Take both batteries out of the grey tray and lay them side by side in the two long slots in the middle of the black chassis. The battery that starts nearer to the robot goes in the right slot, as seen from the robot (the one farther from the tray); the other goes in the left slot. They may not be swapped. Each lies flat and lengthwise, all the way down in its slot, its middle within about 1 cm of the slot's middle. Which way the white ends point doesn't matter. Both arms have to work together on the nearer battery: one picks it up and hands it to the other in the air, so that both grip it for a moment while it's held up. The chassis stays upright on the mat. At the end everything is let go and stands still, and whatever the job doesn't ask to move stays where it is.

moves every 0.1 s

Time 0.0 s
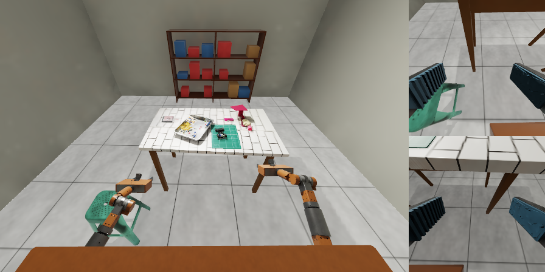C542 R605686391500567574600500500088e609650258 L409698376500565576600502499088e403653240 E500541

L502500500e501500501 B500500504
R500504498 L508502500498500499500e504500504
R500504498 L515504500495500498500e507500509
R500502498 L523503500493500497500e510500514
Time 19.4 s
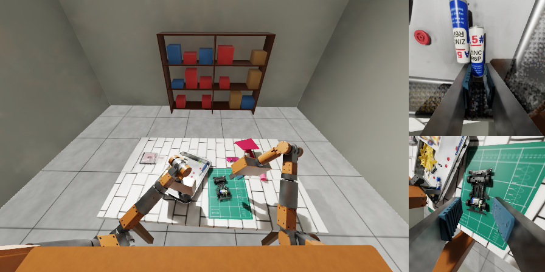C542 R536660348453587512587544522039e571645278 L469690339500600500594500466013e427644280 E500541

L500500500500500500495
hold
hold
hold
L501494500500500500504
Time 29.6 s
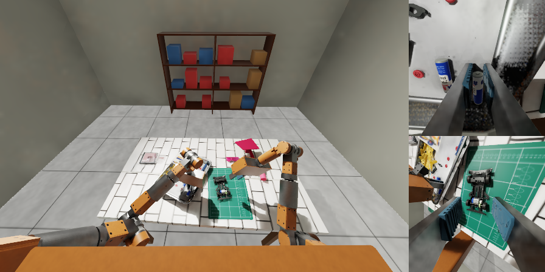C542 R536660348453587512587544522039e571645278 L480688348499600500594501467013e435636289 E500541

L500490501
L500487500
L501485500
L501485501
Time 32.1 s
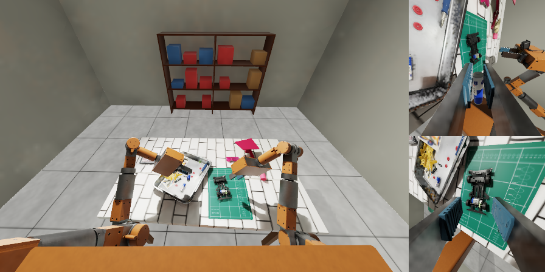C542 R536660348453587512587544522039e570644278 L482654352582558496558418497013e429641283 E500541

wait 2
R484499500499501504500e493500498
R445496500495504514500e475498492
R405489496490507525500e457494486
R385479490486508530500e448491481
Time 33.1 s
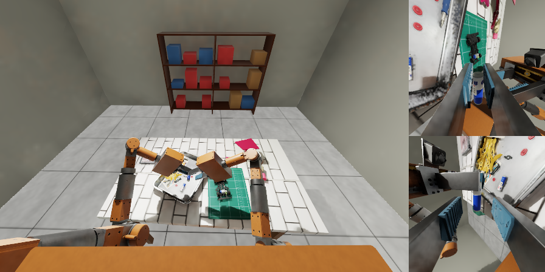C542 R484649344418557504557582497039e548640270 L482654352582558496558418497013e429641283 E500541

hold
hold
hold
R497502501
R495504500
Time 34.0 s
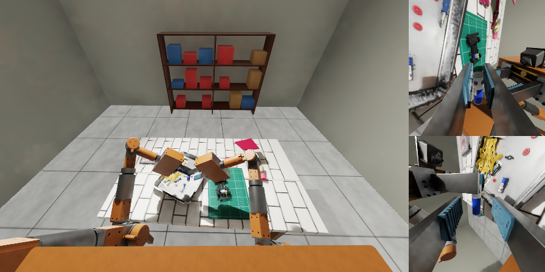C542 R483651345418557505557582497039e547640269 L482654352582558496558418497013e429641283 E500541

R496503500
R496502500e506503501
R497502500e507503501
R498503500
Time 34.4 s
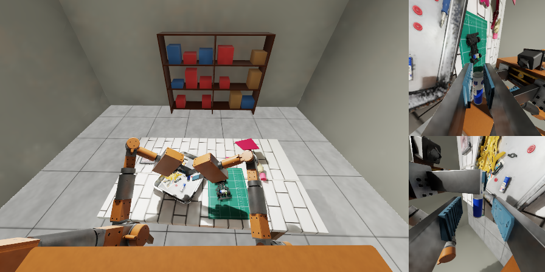C542 R480652344418557505557582498039e548641269 L482654352582558496558418497013e429641283 E500541

R497503500
R497503500
R497502500
R496502500
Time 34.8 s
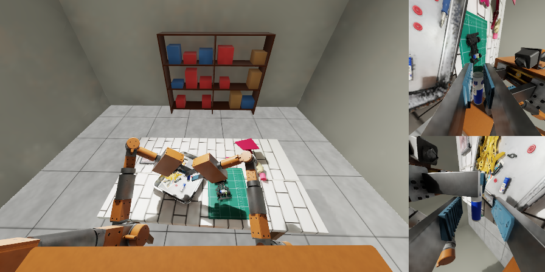C542 R480653345418557505557582497039e548641269 L482654352582558496558418497013e429641283 E500541

R496502500
R497502500
R497502500e505502501
R498501500e506503501
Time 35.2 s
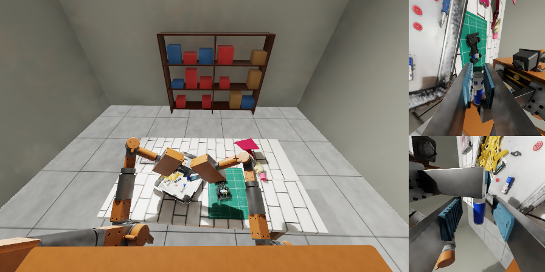C542 R478653345418557505557582498039e548641269 L482654352582558496558418497013e429641283 E500541

hold
hold
hold
hold
R500500499500500500470
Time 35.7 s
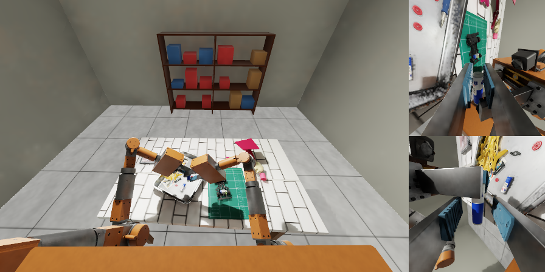C542 R478654345418557505557582498035e549641269 L482654352582558496558418497013e429641283 E500541

R500500500500500500470
R500500500500500500479
R500500500500500500491
hold
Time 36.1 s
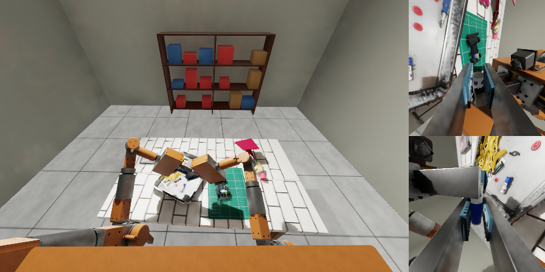C542 R478654345418557505557582497013e549641269 L482654352582558496558418497013e429641283 E500541

hold
hold
R500500500500500500505
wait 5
L500500500500500500521
L500500500500500500521
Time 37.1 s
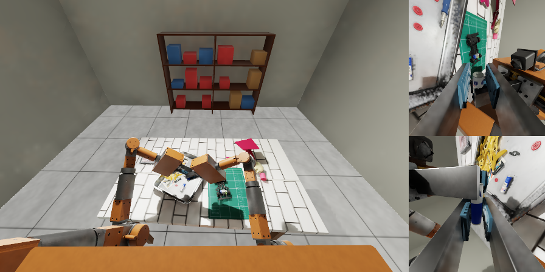C542 R478654345418557505557582497013e549641269 L482654352582558496558418497026e429641283 E500541

L500500500500500500514
hold
hold
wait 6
R502509498499497494500e503498508
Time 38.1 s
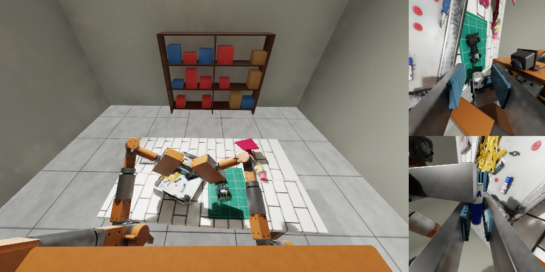C542 R478655344419558504558581498013e550640271 L482654352582558496558418497033e429641283 E500541

R512529495498488480500e509491529
R537547498497480463500e517481552
R572548510496480450500e523471566
R601532524496486446500e525463566
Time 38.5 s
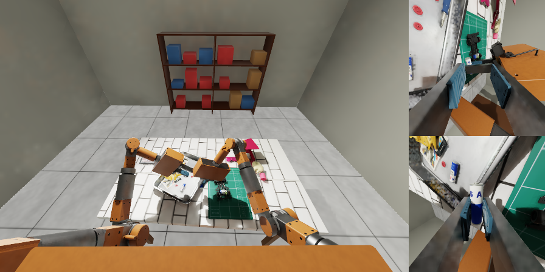C542 R499673345466593483592536513013e556633290 L482654352582558496558418497033e429641283 E500541

R604509530496494453500e523463556
R574495523498499469500e515473536
R530494511500500488500e506488514
R505498503
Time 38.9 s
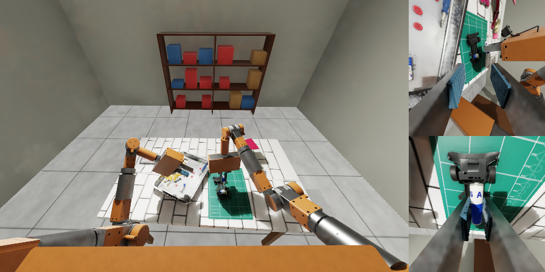C542 R524673352503598480599500515013e562623303 L482654352582558496558418497033e429641283 E500541

hold
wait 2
L500503499500501502500e500499502
L502510496500504508500e499498504
L503519494500506515500e497497507
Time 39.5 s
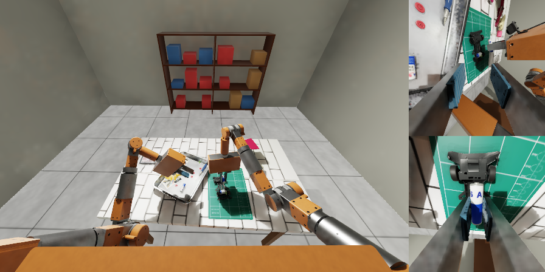C542 R524674352503598480599500515013e562623303 L483657351576564493564423495033e429641284 E500541

L501527493501508521500e496496510
L496531492503510526500e496494511
L490531494505511529500e497493513
L485528498506510531500e497493513
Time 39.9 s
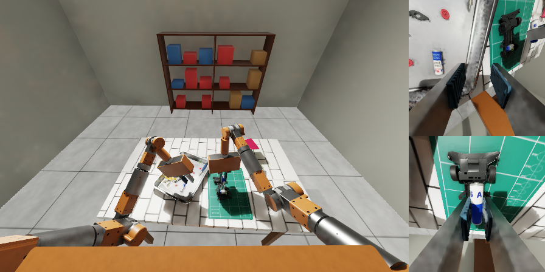C542 R524674352503598480599500515013e562623303 L480671348544589488587454481033e427639288 E500541

L481523502508509530500e497492513
L479516506509508528500e497493511
L480510507509507524500e498494510
L485505507508505518500e499495507
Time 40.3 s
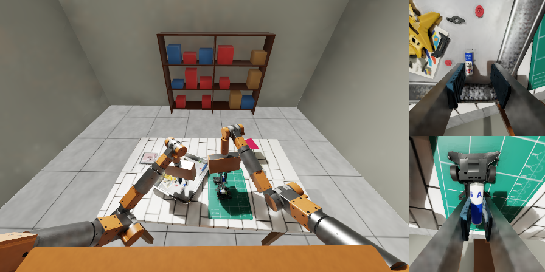C542 R524674352503598480599500515013e562623303 L471677350506600498594493468033e427636293 E500541

L491502505505503510500e500497504
L497500502501501504500e500499502
hold
hold
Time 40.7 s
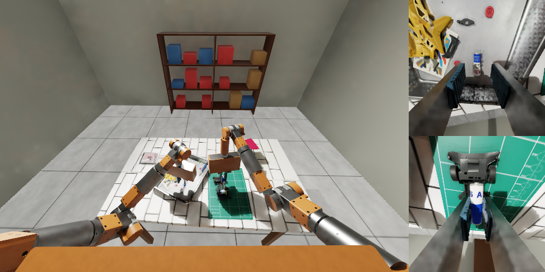C542 R524674352503598480599500515013e562623303 L469678351500600500594500466033e426635294 E500541

hold
hold
R501504499 L499505499
R502508497 L499510499
R502509496 L500511499
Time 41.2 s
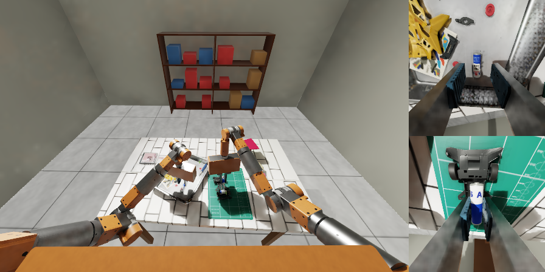C542 R524676351503598480599500515013e562624302 L469680351500600500594500466033e426636293 E500541

R502506498 L500507499
R501505499 L499506499
R501506499 L499507500
R501507498 L499508499
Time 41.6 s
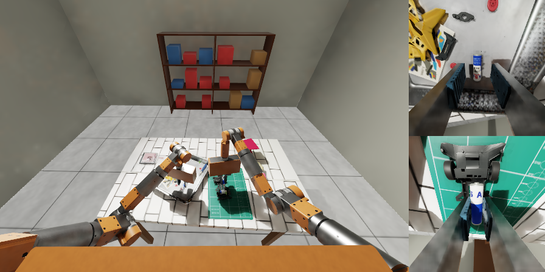C542 R525678351503598480599500515013e563626301 L469683351500600500594500467033e425637292 E500541

R501506499 L500507499
R500504499 L500505499
R500504499 L500504500
R500504500 L500504500
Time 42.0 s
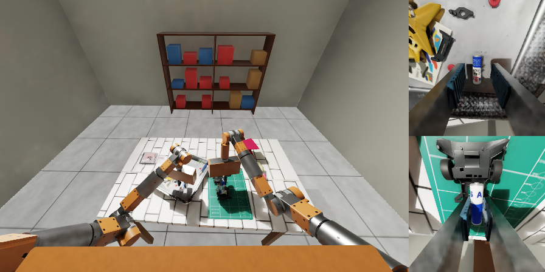C542 R525680350502598480599501515013e563626301 L469685351500600500594500467033e425637292 E500541

R500504500 L500504500
R500504500 L500504500
R500504500 L500504500
R500503500 L499504500
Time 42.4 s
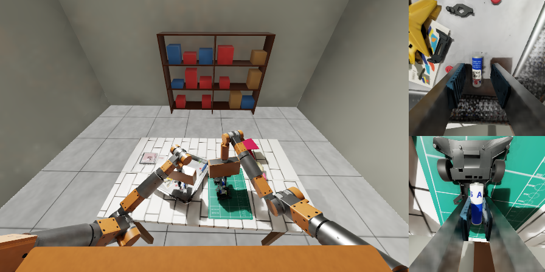C542 R525681350502598480599501515013e563627300 L469686351500600500594500467033e425637291 E500541

R500502500 L500503500
L500503500
L500503500
L500504500
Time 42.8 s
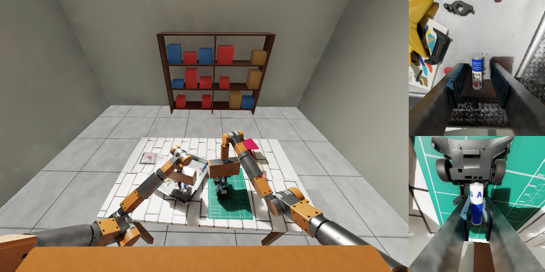C542 R525682350502598480599501515013e563627300 L469688351500600500594500467033e425638291 E500541

L500504500
L500504500
L500504500
L499504499
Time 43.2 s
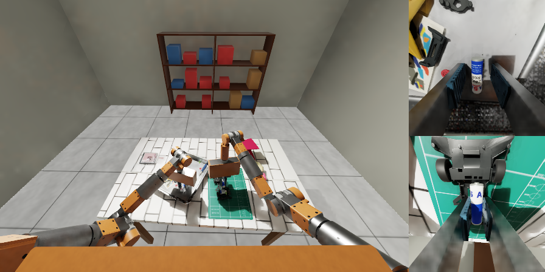C542 R525682350502598480599501515013e563627300 L469689351500600500594500467033e425638291 E500541

L499502500
hold
hold
hold
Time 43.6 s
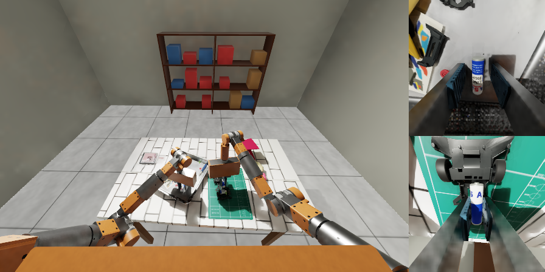C542 R525682350502598480599501515013e563627300 L469690350500600500594500467033e424638290 E500541

R502502499499500500500 L500500500500500499475
R503504499 L500500500500500499475
R502503500 L500500499500500500484
R501503500 L501500500500500500495
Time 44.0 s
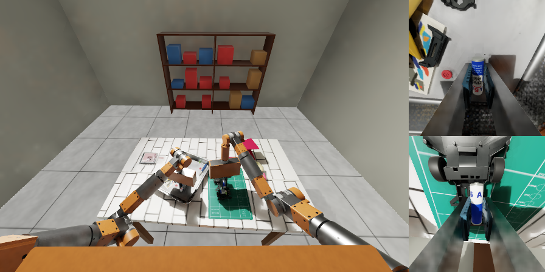C542 R526683350503598479599500515013e563627300 L469690351500600500594500467013e424638290 E500541

R500503500 L500500500500500500495
R500504499
R500504499 L501500500500500500504
R500503499
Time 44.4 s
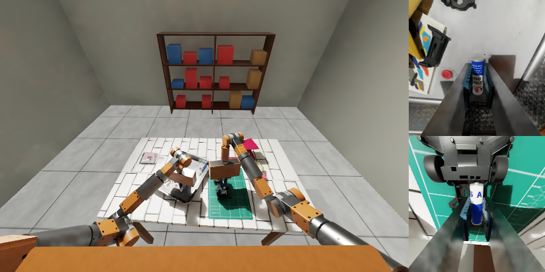C542 R526684350503598479599501515013e563627300 L469690351500600500594500467013e424638290 E500541

R500502501502500500500
R500502503504500500500
R500503502506500501500
R500503501507500502500
